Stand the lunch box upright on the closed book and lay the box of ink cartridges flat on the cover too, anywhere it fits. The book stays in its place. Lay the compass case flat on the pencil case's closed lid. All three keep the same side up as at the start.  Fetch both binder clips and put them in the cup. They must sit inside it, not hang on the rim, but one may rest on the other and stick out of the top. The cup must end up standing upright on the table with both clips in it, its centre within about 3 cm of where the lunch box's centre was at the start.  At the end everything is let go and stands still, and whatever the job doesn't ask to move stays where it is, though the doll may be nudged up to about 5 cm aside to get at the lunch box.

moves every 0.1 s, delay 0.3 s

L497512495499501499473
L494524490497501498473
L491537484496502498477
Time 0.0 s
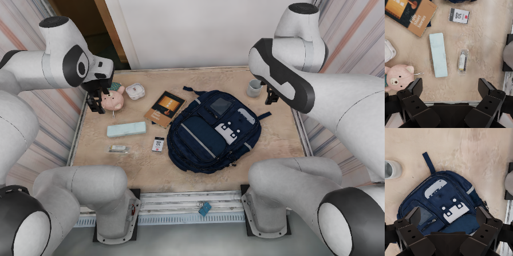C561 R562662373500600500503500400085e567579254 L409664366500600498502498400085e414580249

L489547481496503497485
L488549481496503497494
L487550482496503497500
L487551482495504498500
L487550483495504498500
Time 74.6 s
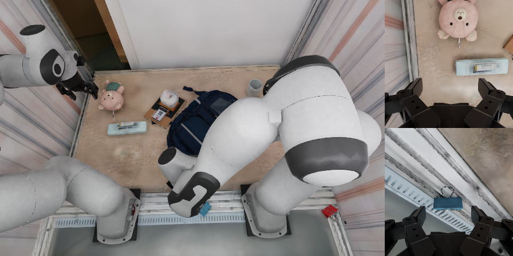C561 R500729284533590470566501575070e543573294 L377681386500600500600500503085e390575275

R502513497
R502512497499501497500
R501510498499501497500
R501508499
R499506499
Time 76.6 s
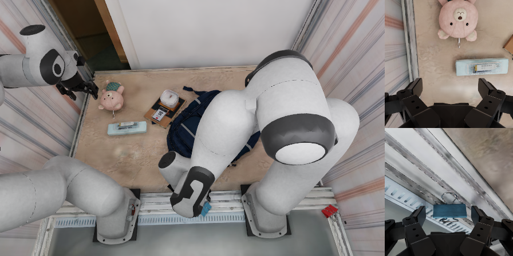C561 R501734282535588469566500575070e537576303 L377681386500600500600500503085e390575275

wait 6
R502499501
R502500500
R502500500
R503500500
R502500500500500500460
R502500500500500500460
R501500500500500500460
R500500500500500500460
R500500499500500500460
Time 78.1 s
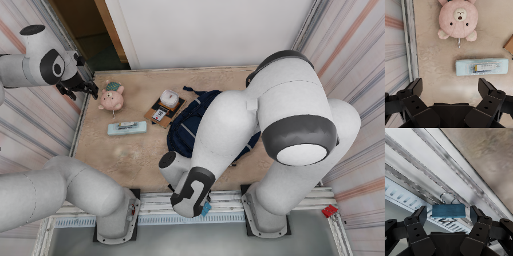C561 R501734282535589469566500575067e537576302 L377681386500600500600500503085e390575275

R500500499500500500460
R500500499500500500460
hold
hold
hold
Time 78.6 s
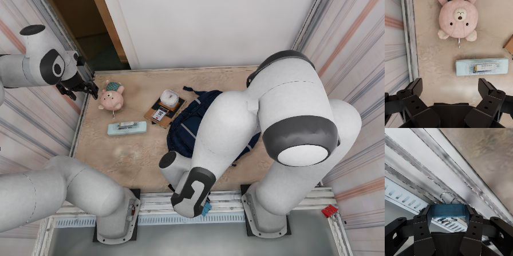C561 R502734283535589470566500575049e537576302 L377681386500600500600500503085e390575275

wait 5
R498491508501503498490
R498483516502505495490
R499472529503508493490
R499465541505510492490
R501465548506511494490
R505467550507510495490
R509471548507508496490
R512474547507507497490
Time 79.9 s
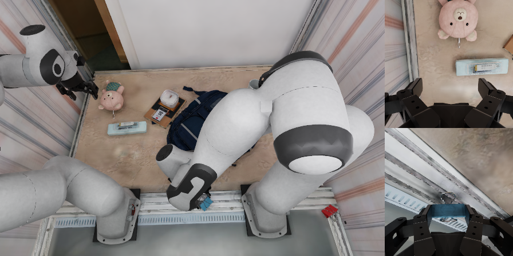C561 R502729287539587470570494571049e542574298 L377681386500600500600500503085e390575275

R514477547508507498490
R516478548508507499490
R514483537506505499490
R518486537506504500490
R520487539507504501490
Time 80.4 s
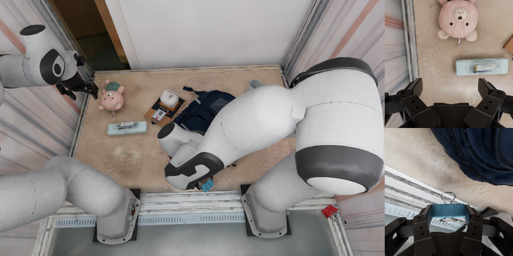C561 R505718306538588473578485561049e551572290 L377681386500600500600500503085e390575275

R523487544507504501490
R521489537506503501490
R521489538506502503490
R523490539506502504490
R525490544507502504490
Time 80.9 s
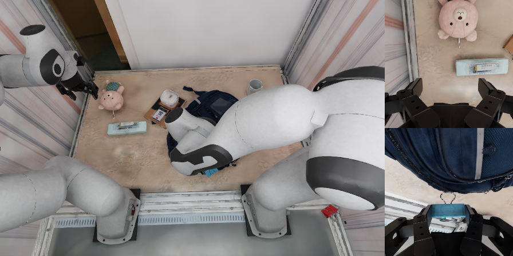C561 R509714318536591478582481554049e556571285 L377681386500600500600500503085e390575275

R521492538506501504490
R521493539506500505490
R522494541507500506490
R524494545507501506490
R521496537506500505490
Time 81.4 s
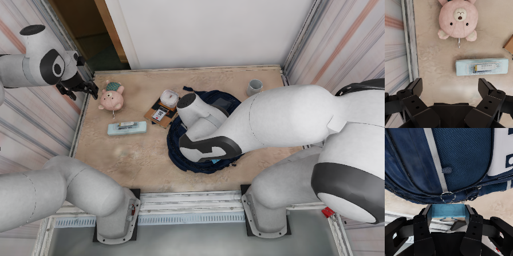C561 R516710332532593483586479547049e560571280 L377681386500600500600500503085e390575275

R522496538506500505490
R523496540507500506490
R526495544508501506490
R522496536506501505490
R523496537507501505490
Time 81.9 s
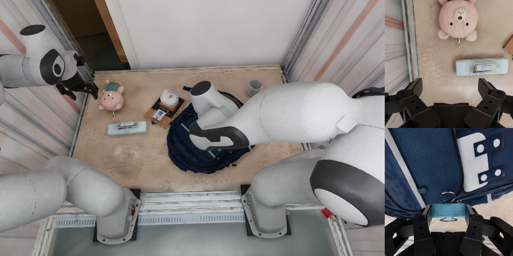C561 R522707344526596489589480542049e561572278 L377681386500600500600500503085e390575275

R524496539507501505490
R526496543508501505490
R523497535506501504490
R524497536507501504490
R524498539507501505490
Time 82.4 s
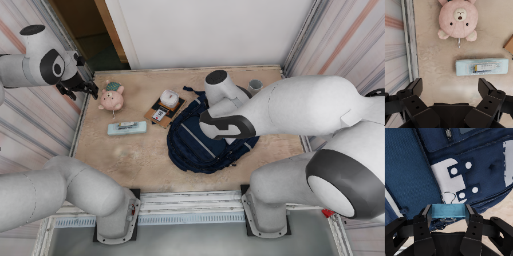C561 R529705359519598497592483536049e562571278 L377681386500600500600500503085e390575275

R526497544508502505490
R523499536506501504490
R523500538506501504490
R523501541506502504490
R525500547507503504490
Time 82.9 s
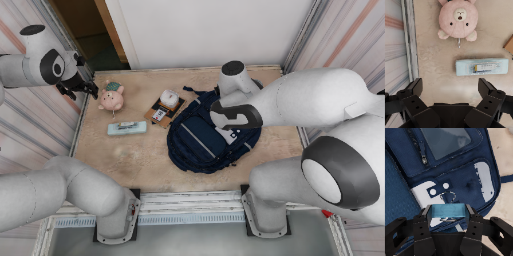C561 R537702372514599506594485529049e562571279 L377681386500600500600500503085e390575275

R522501540505502503490
R523502541505502503490
R524502543506503504490
R528502548508503504490
R524503541506502503490
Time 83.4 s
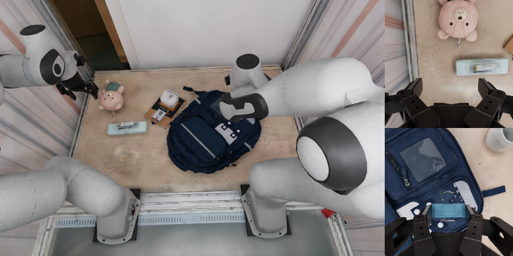C561 R544700383510599514596487523049e562571283 L377681386500600500600500503085e390575275

R526504541506503503490
R527504543507504503490
R531504547508505503490
R527505540506503502490
R529506541507504502490
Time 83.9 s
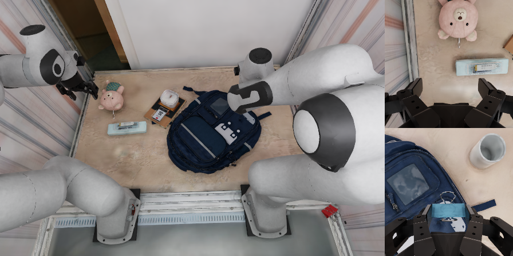C561 R552699397506597523598491515049e563570291 L377681386500600500600500503085e390575275

R530507543508504502490
R533507547509505503490
R528508538507504502490
R527511538506504502490
R525512536506504502490
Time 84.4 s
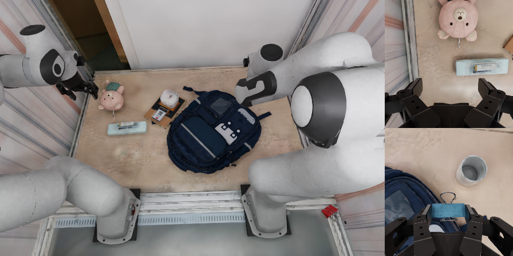C561 R559698408504595532600494508049e564571299 L377681386500600500600500503085e390575275

R525512535506504502490
R524512532505504502490
R521511526504503502490
R518513522503501501490
R515513519503501501490
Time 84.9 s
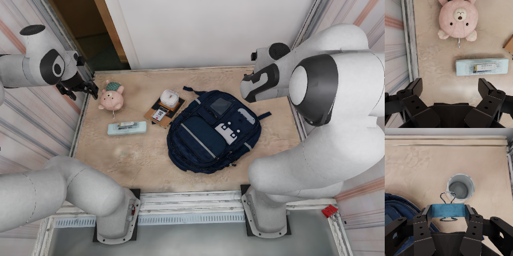C561 R567699421503591541600497500049e566572309 L377681386500600500600500503085e390575275

R513514517
R512514516
R512514515502500500490
R512514515
R512514514503500500490
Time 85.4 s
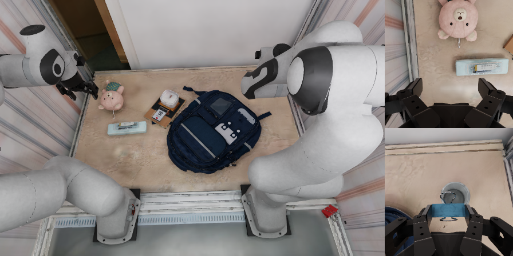C561 R571700425502590544600499496049e567574315 L377681386500600500600500503085e390575275

R511512512
R510510510
R509508509
R508507508
R508506508
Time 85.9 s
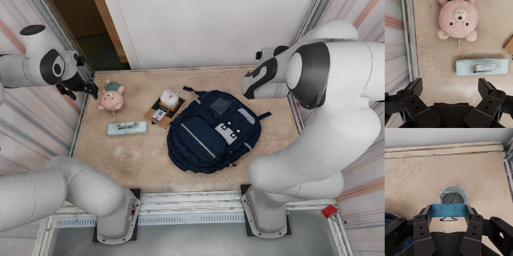C561 R572703428502589545600500495049e568575319 L377681386500600500600500503085e390575275

R507506507
R505505505
R502503503
hold
hold
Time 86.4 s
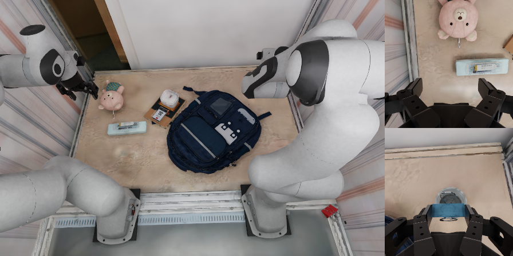C561 R574704429502589546600500496049e569576321 L377681386500600500600500503085e390575275

R499498499
R500499498
R500499498
R500499498
R500499498
R500499498
R500499498
R500499498
R500499498
R500499498
R500499498
R500499498
R500499498
R500499498
R500499498
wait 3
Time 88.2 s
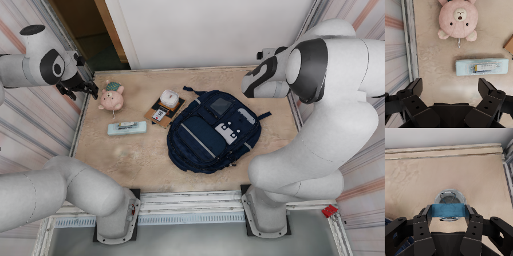C561 R574705430502589546600500496049e569577323 L377681386500600500600500503085e390575275

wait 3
R501501503
R501502506
R502502507
R502503509
R502504512
R502505514
R502507516
R502510517
R502512516
R501514515
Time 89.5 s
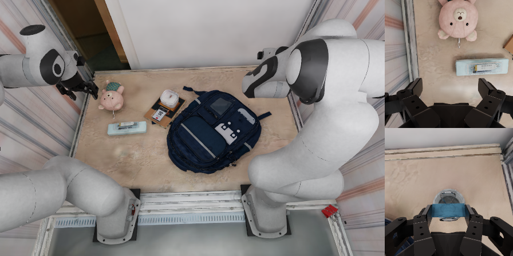C561 R575704430502588547600500496049e569577323 L377681386500600500600500503085e390575275

R500515513
R500515512
R499515512
R500515512
R500515511
